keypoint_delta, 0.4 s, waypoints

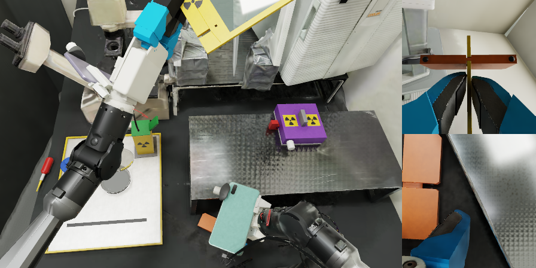R 136 826 169, -27 95 14, 43 -1 90, 69. L -18 285 449, 41 -48 77, -32 -87 -37, 5. Camera 856, 5 86 51, 100 -6 0

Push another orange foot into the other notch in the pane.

R499524494501499487504504495 L500500500502505502498496499
